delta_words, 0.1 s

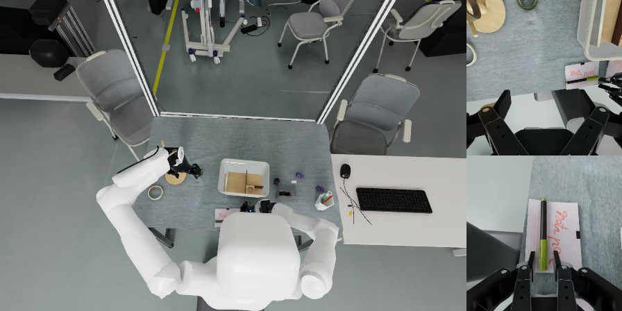R 57 1227 301, -56 83 -2, -4 0 100, 27. L -187 1016 439, 15 99 -6, 98 -16 -9, 88. Camera 1291, 2 88 48, 100 -2 0

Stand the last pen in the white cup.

R left 6 down 25 near 2 tipaway 0 open 1 L right 0 open 1
